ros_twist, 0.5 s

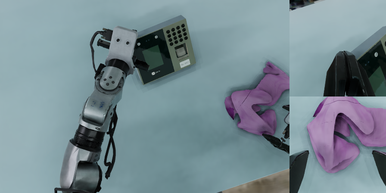R 162 -315 49, 53 37 -76, 57 -82 -1, 81. L 449 -34 118, 75 -51 -41, -57 -82 -1, 0. Camera 168 18 847, 18 -5 -98, -27 -96 0

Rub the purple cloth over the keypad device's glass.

right_twist: {linear: {x: 0.002, y: 0.001, z: -0.039}, angular: {x: -0.01, y: 0.01, z: 0.02}}
right_gripper: {position: 0.081}
left_twist: {linear: {x: 0.000, y: 0.000, z: -0.001}, angular: {x: 0.00, y: 0.01, z: 0.00}}
left_gripper: {position: 0.000}
